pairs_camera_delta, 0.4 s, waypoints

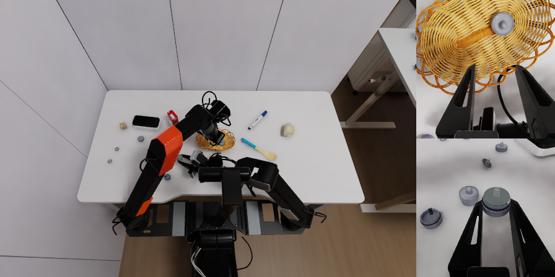R -115 87 963, -89 -30 34, 43 -78 45, 26. L 26 4 966, 20 31 93, 81 49 -34, 40. Camera 937, 1 -49 -87

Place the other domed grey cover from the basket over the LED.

R: position x=+0 y=+0 z=+0 rotation rx=+0.1 ry=-0.1 rz=+0.1 grip=-26 | L: position x=+31 y=+4 z=+37 rotation rx=+3.3 ry=+5.0 rz=+10.9 grip=+1
